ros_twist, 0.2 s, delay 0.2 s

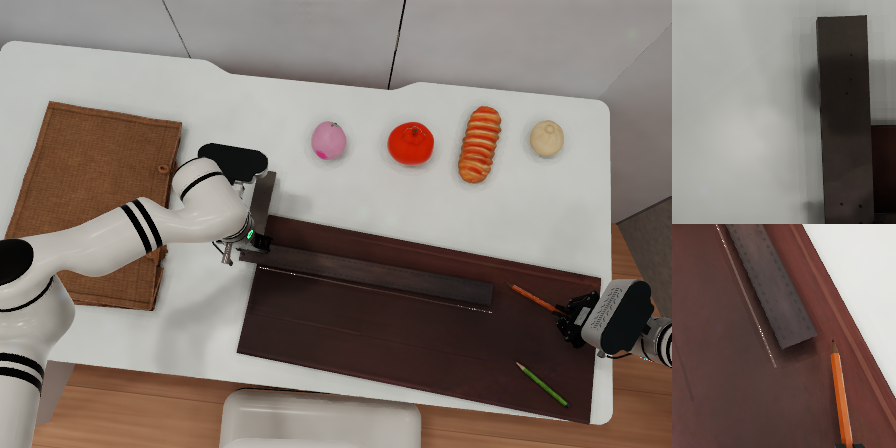R 292 -366 79, 23 30 -92, 89 -46 8, 7. L 352 155 43, 2 0 -100, -7 -100 -1, 32. Camera 177 -14 971, 24 3 -97, 11 -99 0

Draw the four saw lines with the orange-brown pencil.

right_twist: {linear: {x: -0.138, y: -0.087, z: -0.049}, angular: {x: 0.36, y: -0.28, z: -1.09}}
right_gripper: {position: 0.000}
left_twist: {linear: {x: -0.059, y: -0.050, z: -0.044}, angular: {x: -0.01, y: 0.03, z: -0.04}}
left_gripper: {position: 0.000}
